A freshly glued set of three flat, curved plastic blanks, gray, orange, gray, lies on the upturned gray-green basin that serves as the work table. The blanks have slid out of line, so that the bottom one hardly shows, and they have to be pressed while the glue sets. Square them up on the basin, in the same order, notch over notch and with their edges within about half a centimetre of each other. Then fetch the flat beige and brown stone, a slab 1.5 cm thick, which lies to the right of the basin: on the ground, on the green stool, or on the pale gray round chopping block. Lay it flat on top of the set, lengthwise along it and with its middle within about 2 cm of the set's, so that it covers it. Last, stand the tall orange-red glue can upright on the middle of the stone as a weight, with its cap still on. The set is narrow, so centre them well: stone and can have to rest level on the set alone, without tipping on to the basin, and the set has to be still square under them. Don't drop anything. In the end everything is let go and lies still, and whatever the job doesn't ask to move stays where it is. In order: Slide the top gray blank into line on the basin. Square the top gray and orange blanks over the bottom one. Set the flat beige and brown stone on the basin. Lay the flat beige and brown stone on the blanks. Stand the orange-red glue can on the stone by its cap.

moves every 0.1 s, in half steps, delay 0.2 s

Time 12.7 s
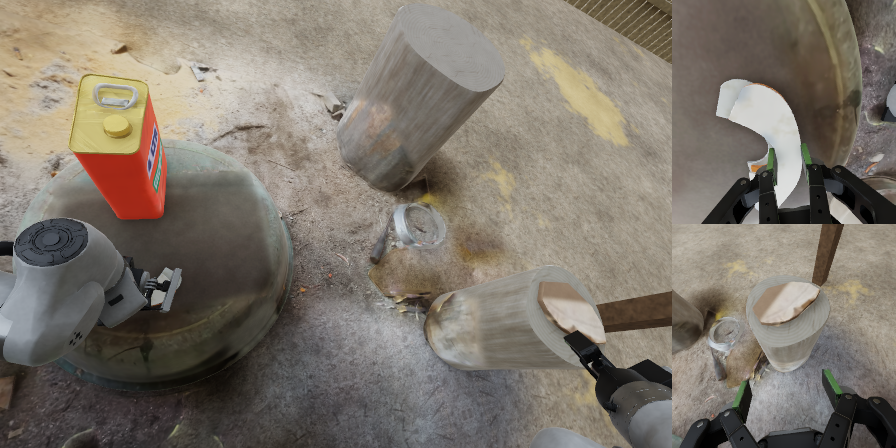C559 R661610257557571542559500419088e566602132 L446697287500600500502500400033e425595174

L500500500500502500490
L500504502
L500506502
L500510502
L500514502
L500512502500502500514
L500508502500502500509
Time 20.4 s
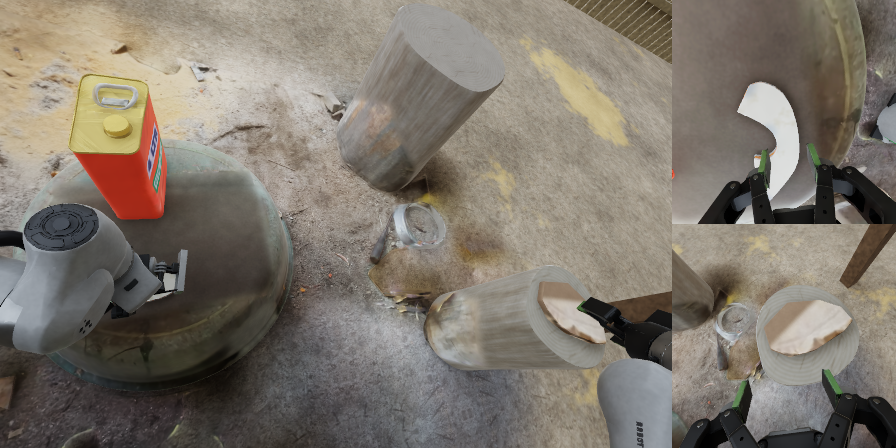C559 R684615277538581545577499436088e589593154 L450692290500600500520500402049e428594176

R543524542495484505494
R543524542493484507500
R545524542493484507500
R543524544493484505500
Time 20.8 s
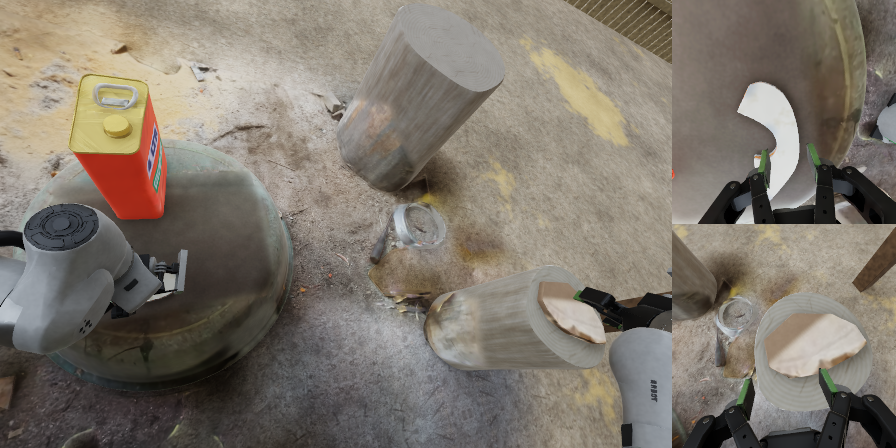C559 R693621286531584545583499445081e598593166 L450692290500600500520500402049e428594176

R543524544495486505500
R543522542495486505500
R544522540493484505500
R546524542492486503500
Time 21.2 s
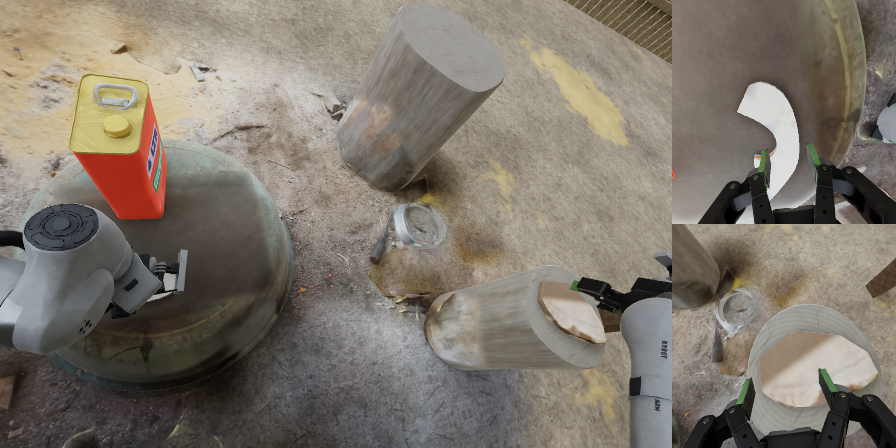C559 R702627295523587543589500454081e607597180 L450692290500600500520500402049e428594176

R540520541494490503500
R533516534498492502500
R526510525498494502500
R514504512
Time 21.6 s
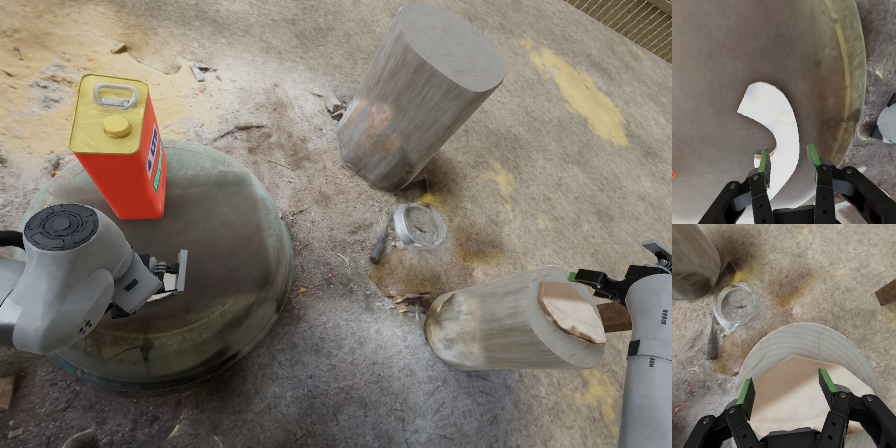C559 R711633303517590541592500462081e617604193 L450692290500600500520500402049e428594176

R510504513
R510504513
R514506514
R512506514
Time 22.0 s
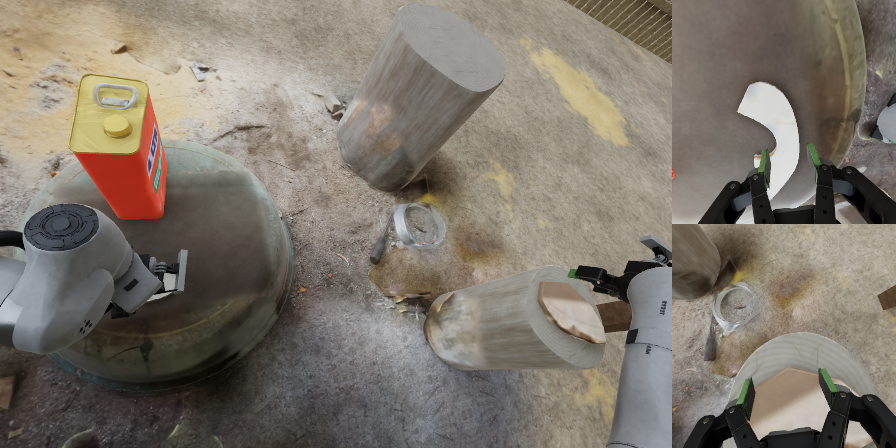C559 R714634306516590541593500463081e621608198 L450692290500600500520500402049e428594176

R508502511
R505500507
R505502507
R507502509
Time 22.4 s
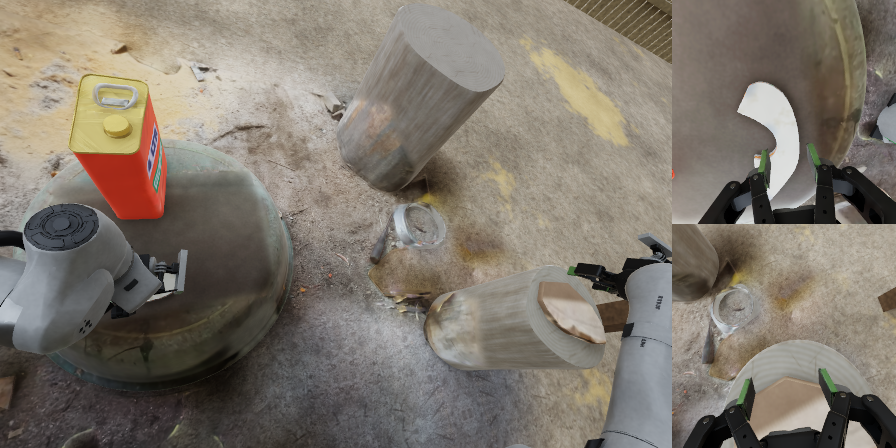C559 R717636308516590540593500463081e624611200 L450692290500600500520500402049e428594176

R507504507
R503502506
hold
R498496500
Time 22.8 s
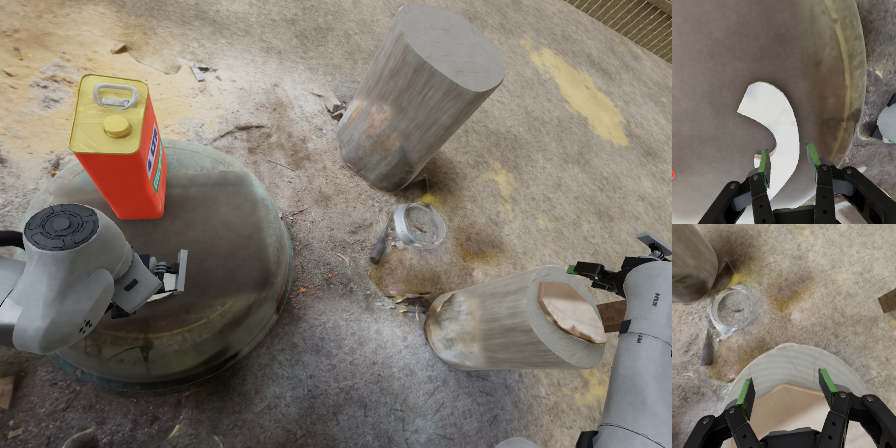C559 R718637310516590540593500463081e626613202 L450692290500600500520500402049e428594176

hold
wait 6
R498504500
R498508500
R498520500500498500500
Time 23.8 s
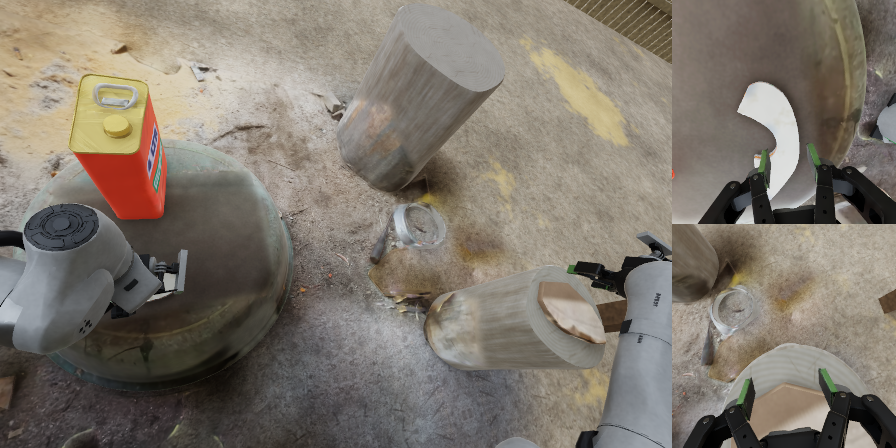C559 R718637310516590541593500463081e626613202 L450692290500600500520500402049e428594176

R498528500
R498534498
R498534498
R498526498
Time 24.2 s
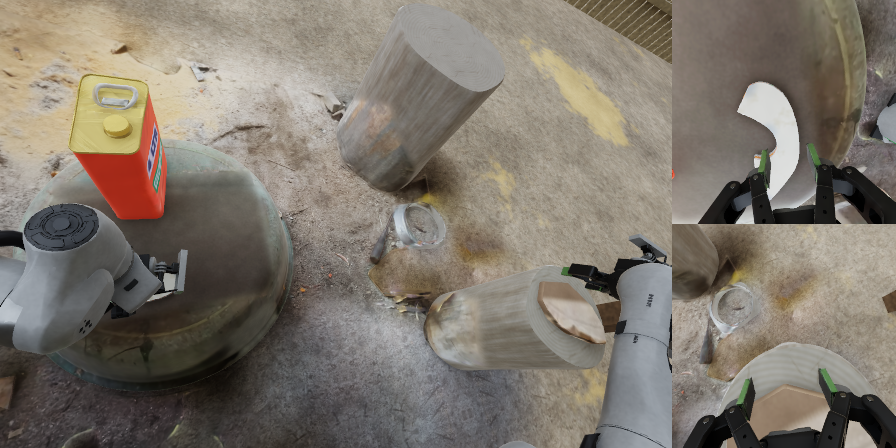C559 R718641310515590541593501464081e624612201 L450692290500600500520500402049e428594176

R500516498
R497506494
R496502488
R498500486
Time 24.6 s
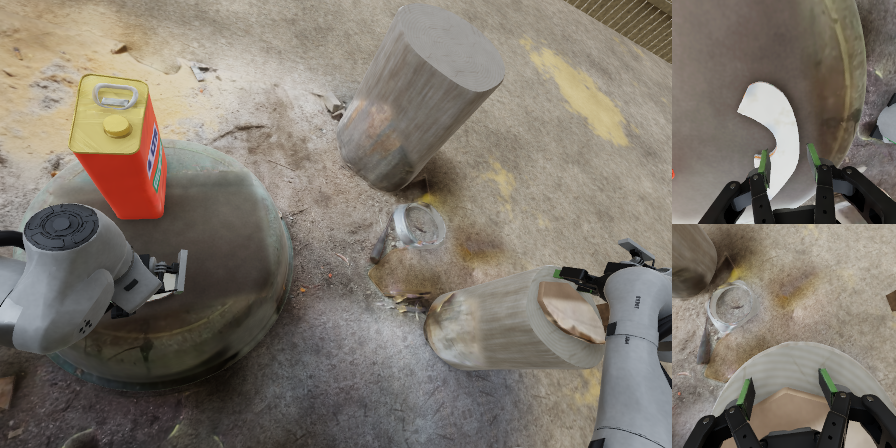C559 R717646309515590541593501464081e623610199 L450692290500600500520500402049e428594176

R500500486500502498500
R506500483500510498500
R511500478500514498500
R514500474498518498500
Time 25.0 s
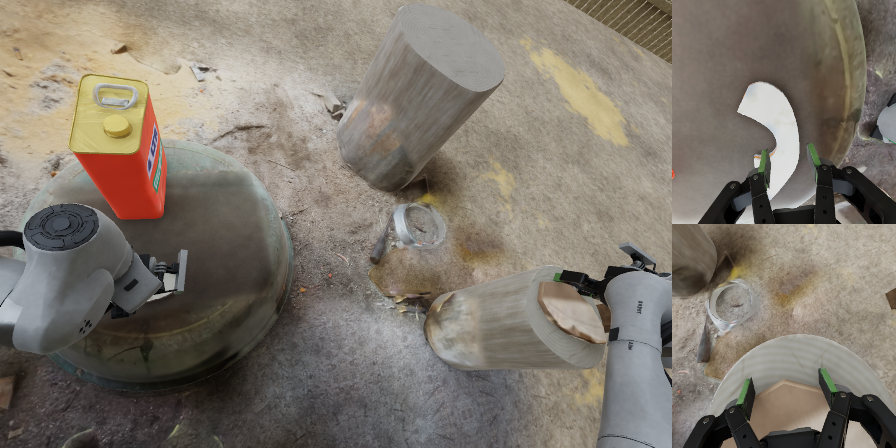C559 R717646306516590541593501463081e621608197 L450692290500600500520500402049e428594176

R517502465498522498500
R517504463498524498500
R515502463500524498500
R513502462498524500500
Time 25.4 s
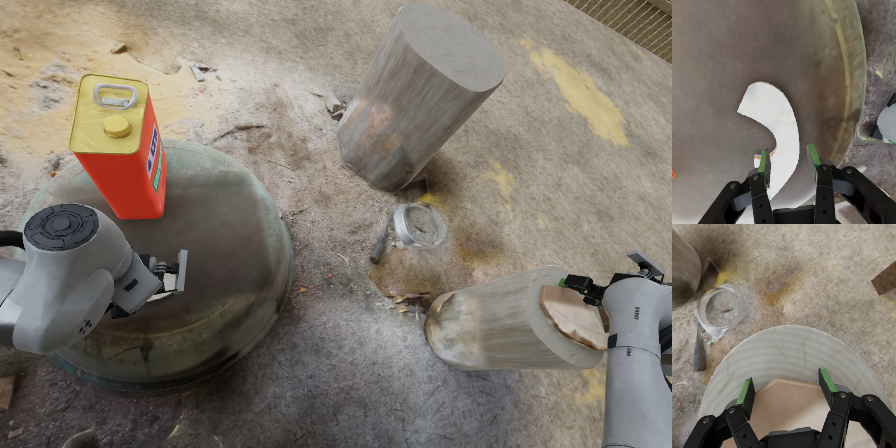C559 R719646301521590538587500451081e619605194 L450692290500600500520500402049e428594176

R513504462498524500500
R511504462498524498500
R511504462498524498495
R506504461498522498495
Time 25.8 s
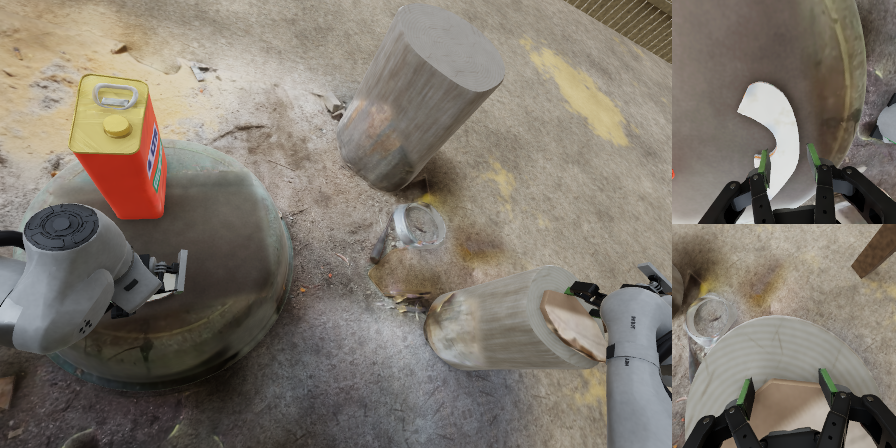C559 R722645294527590534577501436081e616603191 L450692290500600500520500402049e428594176

R506504459498522500500
R505502463500522498500
R504502469500518498500
R502502475498514498500
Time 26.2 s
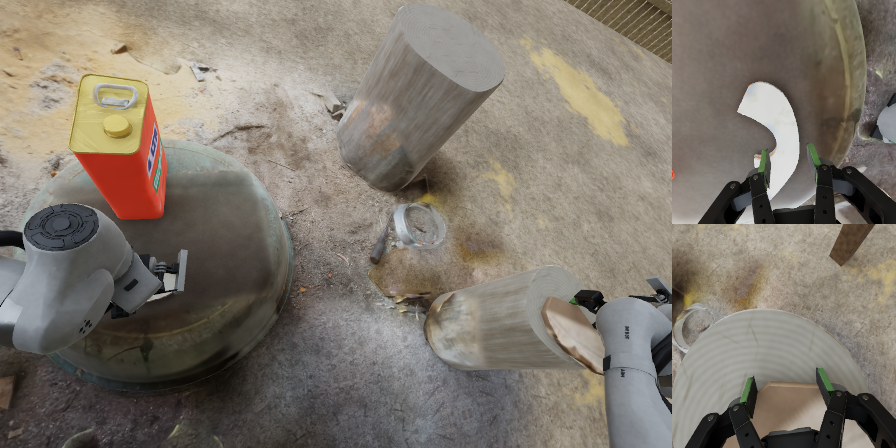C559 R723646287533590529566501425076e613600187 L450692290500600500520500402049e428594176

R502502484498508500500
R502502486498508500500
R502502484498510500500
R499502480498510500500
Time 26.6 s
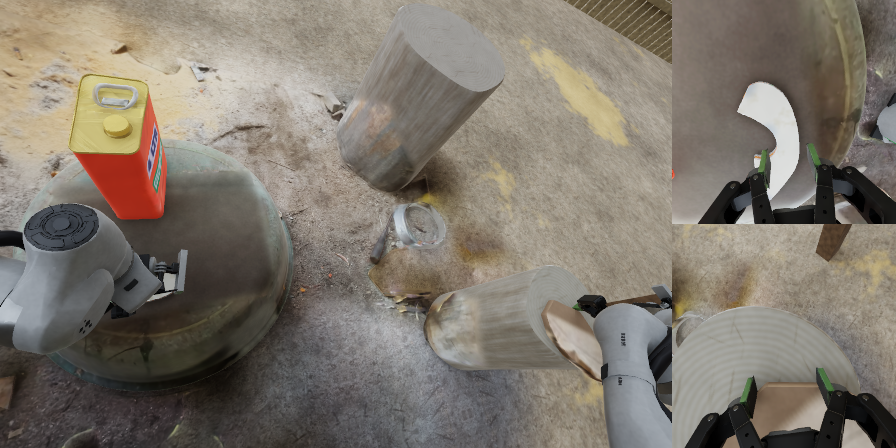C559 R723646283535590526559500419076e612599185 L450692290500600500520500402049e428594176

R499504482498508500500
R500504486498506500500
R500502488498506498500
R501502490
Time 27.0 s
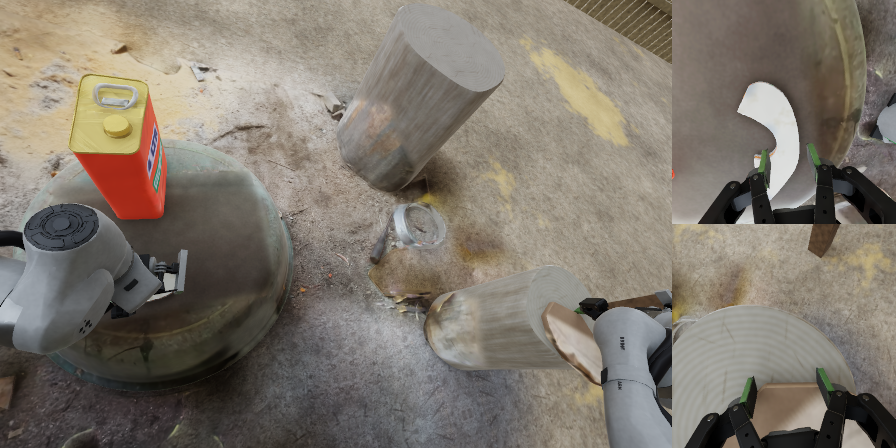C559 R723646280537590524554500416076e611599184 L450692290500600500520500402049e428594176

R501502492
R501502496
R502502498
R502502498
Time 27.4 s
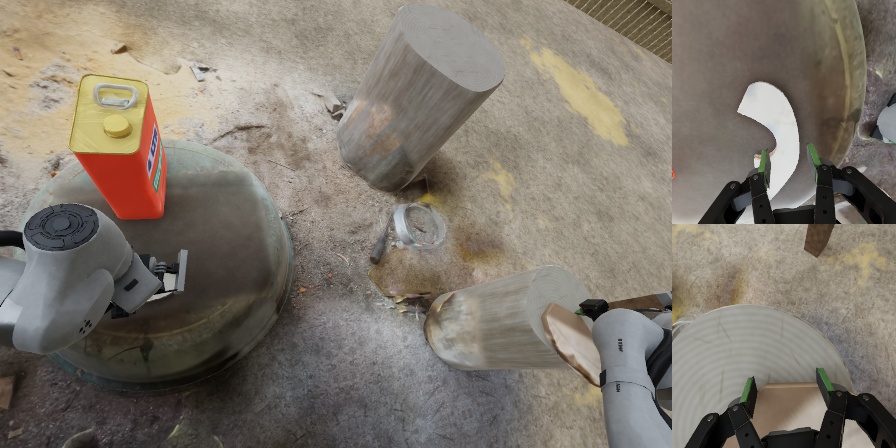C559 R723645279537590523553500415076e611598183 L450692290500600500520500402049e428594176

R502502498
R502502498
R502502498
R502502498
R502502498
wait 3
R499502496500502500500
R499502492
R496500484500506500500
